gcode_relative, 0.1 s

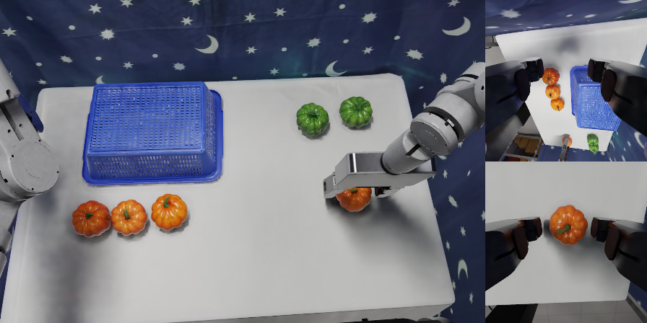R 398 -263 45, 17 -2 -98, -9 -100 0, 101. L 480 439 196, -13 -5 -99, 98 -14 -12, 101. Camera 66 21 1018, 40 -3 -92, -7 -100 0

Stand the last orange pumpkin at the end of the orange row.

T1 G91 G1 X0.8 Y0.0 Z-2.4
T2 G91 G1 X0.0 Y0.0 Z0.0 A0.0 B0.0 C0.0 S100.9
